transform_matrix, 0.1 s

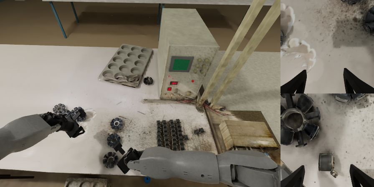R 372 137 22, 22 26 -94, 74 -67 -1, 67. L 519 410 106, 28 -25 -93, -67 -74 0, 55. Base. Camera 155 59 861, 65 0 -76, 1 -100 0
right matrix: 0.630 0.744 0.224 0.372 0.696 -0.668 0.261 0.137 0.344 -0.009 -0.939 0.022; gripper: 0.067
left matrix: 0.688 -0.670 0.278 0.519 -0.622 -0.742 -0.249 0.410 0.373 -0.001 -0.928 0.106; gripper: 0.055
base: 0.000 0.000 0.000

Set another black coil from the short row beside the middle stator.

right matrix: 0.609 0.765 0.211 0.365 0.713 -0.644 0.278 0.123 0.348 -0.018 -0.937 0.053; gripper: 0.055
left matrix: 0.688 -0.671 0.277 0.519 -0.623 -0.741 -0.248 0.410 0.372 -0.002 -0.928 0.106
base: 0.000 0.000 -0.001
